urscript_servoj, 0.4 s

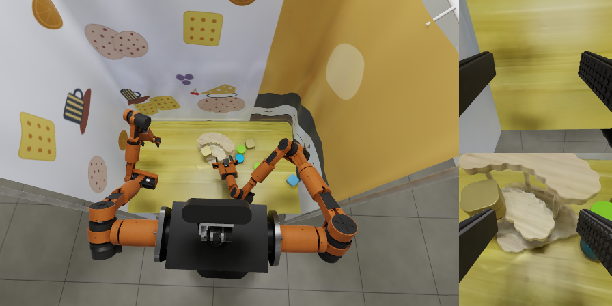R joints -31 101 126 95 5 -86 -38, 429 15 135, 74 21 -64, 21 -98 -8, 72. L joints -119 -87 105 -111 -12 138 -20, 455 405 218, 1 2 -100, -2 -100 -3, 73. Camera -14 -27 1377, 35 0 -93, 4 -100 1
servoj([-0.5341, 1.7644, 2.1948, 1.6577, 0.0878, -1.5037, -0.6570]) # right
rq_move(3) # right
servoj([-2.0775, -1.5190, 1.8306, -1.9351, -0.2164, 2.4058, -0.3419]) # left
rq_move(0) # left

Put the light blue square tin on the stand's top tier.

servoj([-0.5564, 1.7422, 2.0348, 1.7240, 0.3468, -1.6087, -0.2676]) # right
rq_move(0) # right
